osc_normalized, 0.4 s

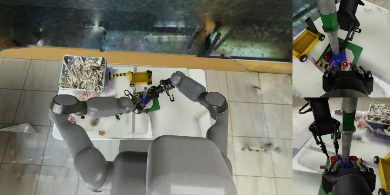R 492 57 115, -23 67 -71, 94 35 2, 33. L 438 70 109, 32 -37 -87, -75 -66 1, 31. Camera 70 47 1388, 32 0 -95, 5 -100 1

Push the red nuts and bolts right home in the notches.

[0.004, 0.001, 0.001, 0.000, 0.000, 0.000, 1.00, 0.030, -0.003, 0.008, -0.008, -0.031, -0.131, 0.29]
